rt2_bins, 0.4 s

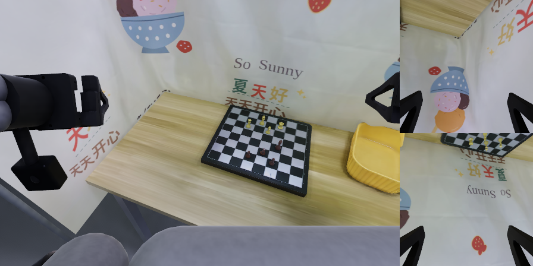R 323 -264 355, 80 -2 -59, 3 100 1, 89. L 322 263 343, 78 0 -62, -4 100 -4, 89. Base. Camera 61 60 542, 70 0 -71, 0 -100 0

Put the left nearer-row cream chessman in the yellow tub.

0 128 128 128 128 128 128 3 128 128 128 128 128 128 3 144 126 131
